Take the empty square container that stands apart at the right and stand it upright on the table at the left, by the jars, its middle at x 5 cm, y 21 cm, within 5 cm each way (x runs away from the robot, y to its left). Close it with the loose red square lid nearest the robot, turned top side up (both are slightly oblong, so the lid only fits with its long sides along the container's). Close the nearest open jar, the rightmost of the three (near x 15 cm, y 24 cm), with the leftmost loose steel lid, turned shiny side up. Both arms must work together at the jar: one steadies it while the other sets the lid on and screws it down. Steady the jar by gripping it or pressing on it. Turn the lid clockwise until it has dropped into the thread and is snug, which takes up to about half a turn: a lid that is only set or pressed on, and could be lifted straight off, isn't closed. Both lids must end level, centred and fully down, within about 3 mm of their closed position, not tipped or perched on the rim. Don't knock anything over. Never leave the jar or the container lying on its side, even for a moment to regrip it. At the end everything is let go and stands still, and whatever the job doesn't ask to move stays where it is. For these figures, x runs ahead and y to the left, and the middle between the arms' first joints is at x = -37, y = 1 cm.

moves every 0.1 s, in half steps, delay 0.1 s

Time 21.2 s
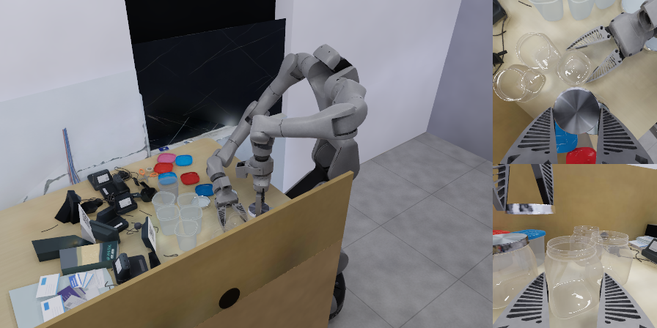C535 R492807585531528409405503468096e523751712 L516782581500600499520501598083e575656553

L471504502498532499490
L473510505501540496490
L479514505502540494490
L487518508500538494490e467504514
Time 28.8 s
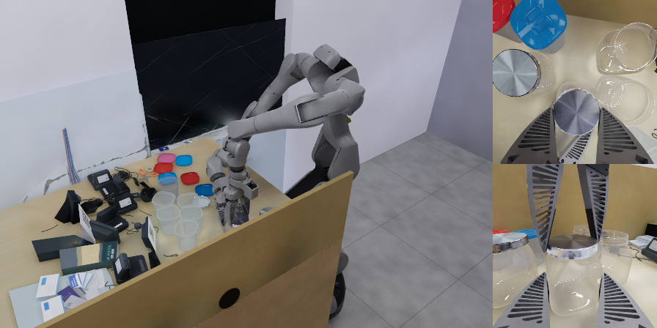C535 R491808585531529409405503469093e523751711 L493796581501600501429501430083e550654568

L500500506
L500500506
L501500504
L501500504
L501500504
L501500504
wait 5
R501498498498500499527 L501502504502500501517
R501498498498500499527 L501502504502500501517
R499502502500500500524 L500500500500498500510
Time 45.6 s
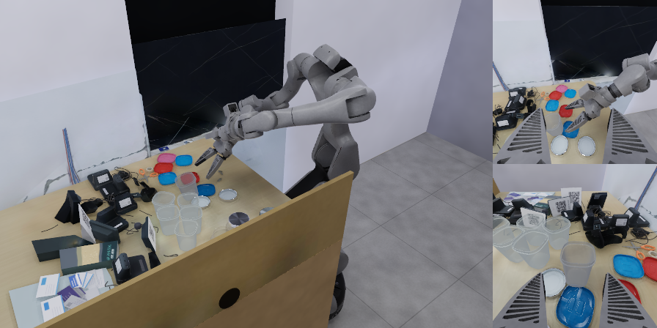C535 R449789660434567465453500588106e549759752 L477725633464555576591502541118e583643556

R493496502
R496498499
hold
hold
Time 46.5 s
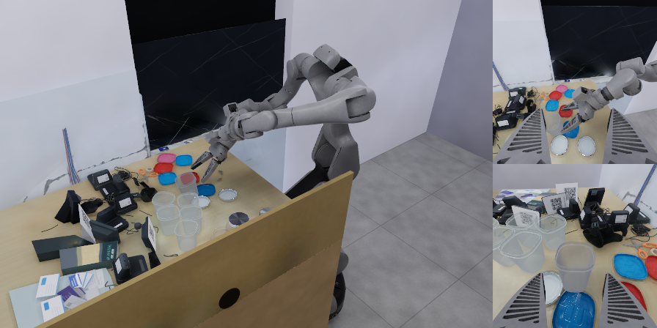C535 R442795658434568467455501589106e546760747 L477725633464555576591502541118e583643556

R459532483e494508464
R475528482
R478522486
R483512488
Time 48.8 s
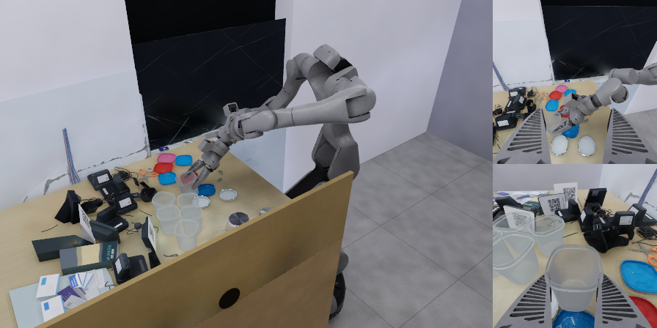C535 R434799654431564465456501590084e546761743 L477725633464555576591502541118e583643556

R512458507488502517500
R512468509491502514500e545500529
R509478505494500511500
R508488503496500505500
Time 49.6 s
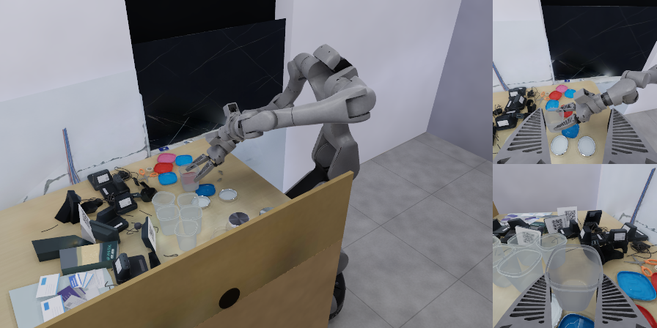C535 R438790655424551460456503590084e556760752 L477725633464555576591502541118e583643556

R496494501
R496496501
R497498501
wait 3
R515498499499492502500
R535498498500486500500
R574506489500468500500
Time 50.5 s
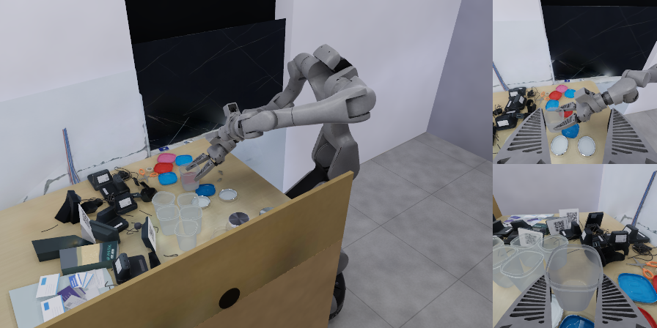C535 R439789655424550458453503588084e556759755 L477725633464555576591502541118e583643556

R604510476501454498500
R613516471503446499500
R608516460503442499500
R602514458502440501500
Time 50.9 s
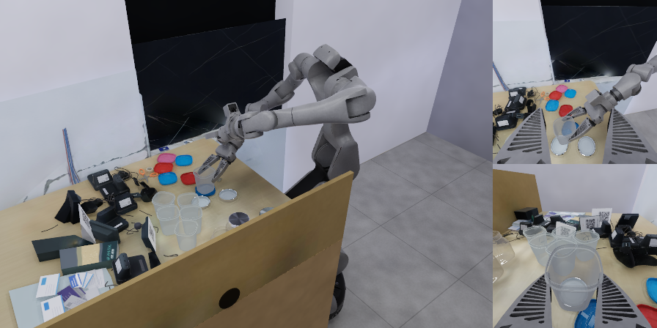C535 R458789648443550435426504568084e556750770 L477725633464555576591502541118e583643556

R596514458502442501500
R599516457502442501500e460476515
R593508455501440503500
R590508452502444501500
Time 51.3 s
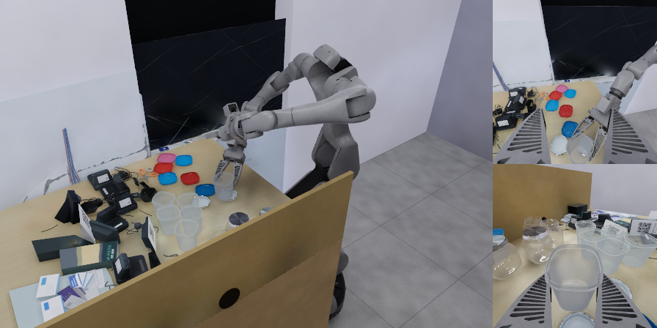C535 R480792638476550417405504530084e549743777 L477725633464555576591502541118e583643556

R578502449499448502500
R559502436499464502500
R544504426499478502500
R540508419497490501500
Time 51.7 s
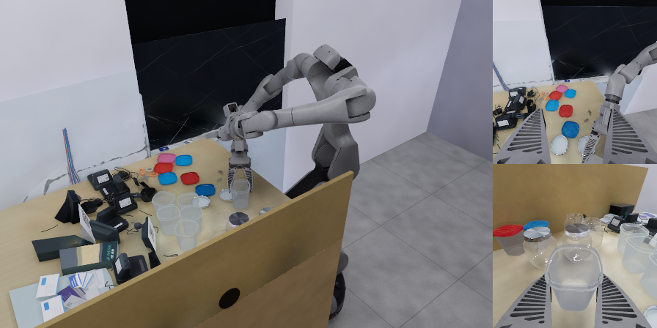C535 R496795627503550414400504499084e541746771 L477725633464555576591502541118e583643556

R533512414e504548431
R532516416e508544431
R534518419
R522520444
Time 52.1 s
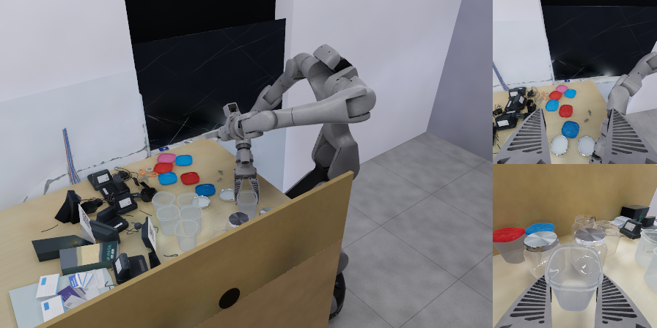C535 R503798611505550413400503496084e541754759 L477725633464555576591502541118e583643556

R513522464
R506524483
R505522493
R504518499
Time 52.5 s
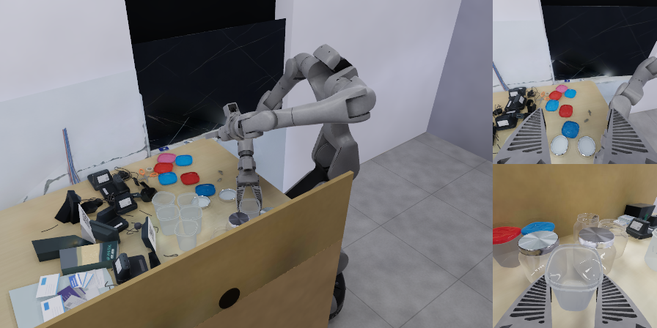C535 R505802605505550413400503496084e542757753 L477725633464555576591502541118e583643556

R506514500
R507508498
R509506499
R508504501
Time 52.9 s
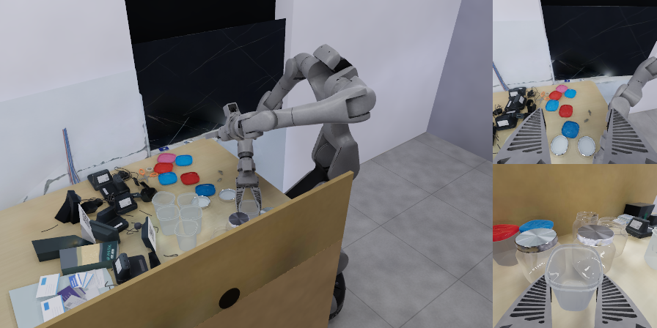C535 R505803605504549413400503497084e542757752 L477725633464555576591502541118e583643556

R508506501
R508506501
R504504499
hold
hold
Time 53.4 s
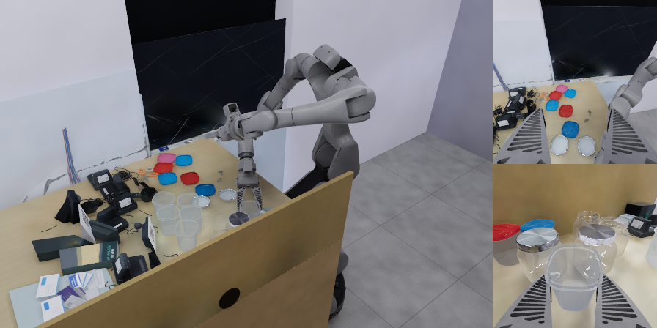C535 R505804605505550413400503496084e542757752 L477725633464555576591502541118e583643556

hold
hold
R500500500500500500526
R500500500500500500526
R500500500500500500516
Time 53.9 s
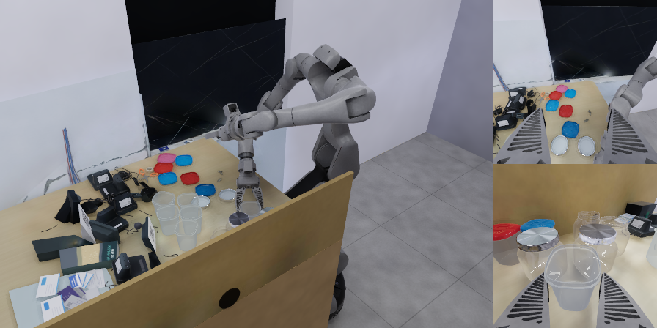C535 R505804605505550413400503496100e542757752 L477725633464555576591502541118e583643556

hold
hold
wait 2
R499490515
R498482529
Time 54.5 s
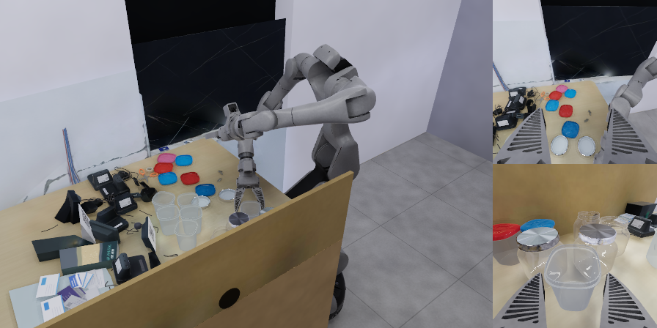C535 R506804605505550413400503496109e542756754 L477725633464555576591502541118e583643556

R492466563
R490456592503502499500
R471472602508516496500
R457494606512528491500
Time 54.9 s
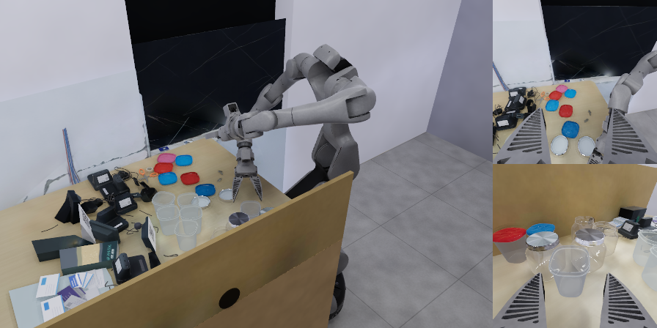C535 R502795618502549413400503499109e543751764 L477725633464555576591502541118e583643556

R443514605515538488500
R435524602517544489500e550490533
R434526600517544489500e552502515
R440526595516544486500
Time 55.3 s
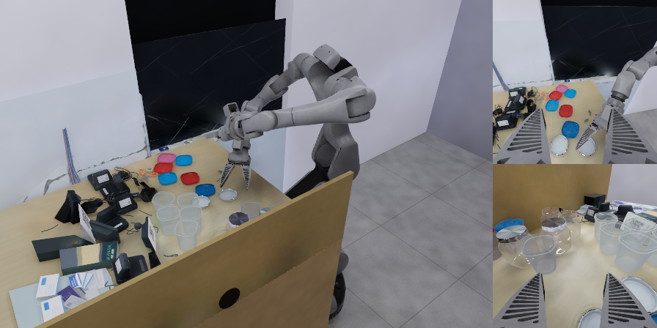C535 R485795638480558421404506528109e550746773 L477725633464555576591502541118e583643556

R434524595516546486495
R430520594515546488495
R428518593515546488500
R426514592513546488500
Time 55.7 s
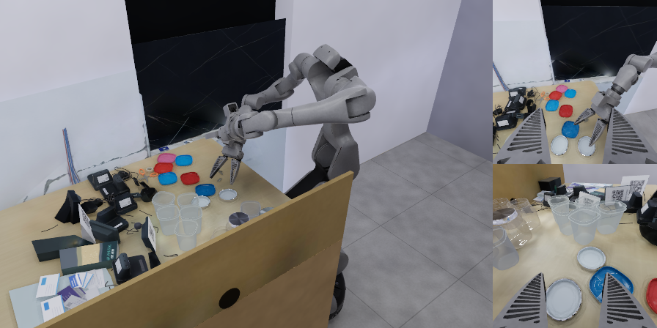C535 R469800658461568438420509559104e556750770 L477725633464555576591502541118e583643556

R423510589512546490500
R417508589513546492500
R422506580512542491500
R427502572510540491500e456518433
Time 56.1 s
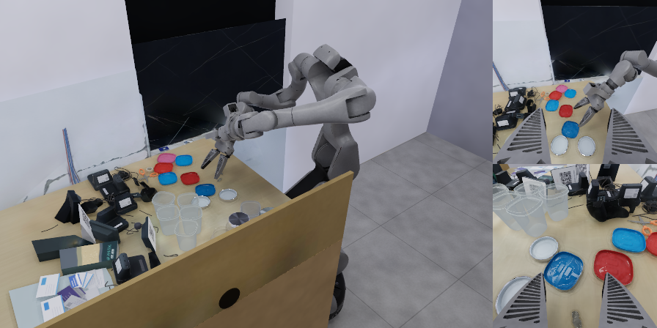C535 R453804678449577461445505583104e556758756 L477725633464555576591502541118e583643556

R440500555506532494495e455504465
R442500555508528496495
R462498533505518498500
R476494519503510499500e478492507
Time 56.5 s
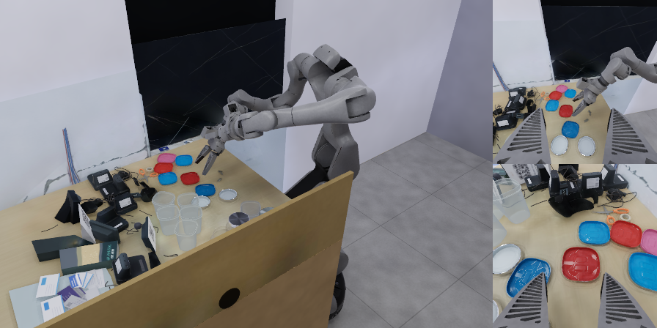C535 R442805690446581477464502593099e549760747 L477725633464555576591502541118e583643556

R488496509e487492519
R491496507
R497498501
hold
